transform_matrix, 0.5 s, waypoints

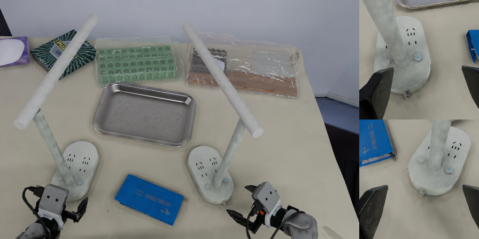R 282 -237 86, 59 62 -51, 72 -70 -2, 80. L 307 187 80, 82 -30 -49, -36 -93 -4, 74. Camera -4 1 882, 56 -10 -83, -6 -99 8
right matrix: 0.364 0.718 0.594 0.282 0.355 -0.696 0.624 -0.237 0.861 -0.016 -0.508 0.086; gripper: 0.080
left matrix: 0.449 -0.362 0.817 0.307 -0.209 -0.931 -0.298 0.187 0.869 -0.036 -0.494 0.080; gripper: 0.074

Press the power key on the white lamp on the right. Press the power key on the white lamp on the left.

right matrix: 0.349 0.712 0.609 0.273 0.348 -0.702 0.622 -0.236 0.870 -0.005 -0.493 0.093; gripper: 0.081
left matrix: 0.417 -0.454 0.787 0.292 -0.112 -0.885 -0.451 0.192 0.902 0.100 -0.420 0.086; gripper: 0.081
